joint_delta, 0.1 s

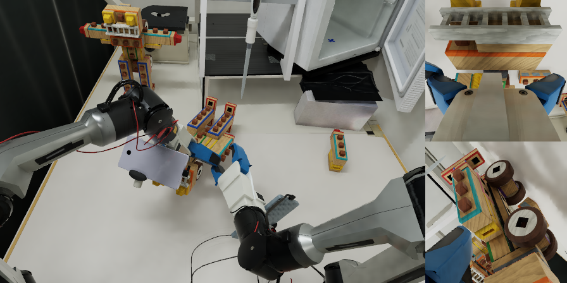R joints 77 83 -22 89 -63 -129, 304 -91 143, 94 7 -32, -30 61 -73, 53. L joints -46 100 -80 11 58 -68, 342 8 112, 32 -17 -93, 43 90 -2, 29. Camera -136 -16 705, 66 -5 -75, -3 -100 5

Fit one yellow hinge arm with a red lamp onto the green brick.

R453465499562526576501 L499497503501500505471
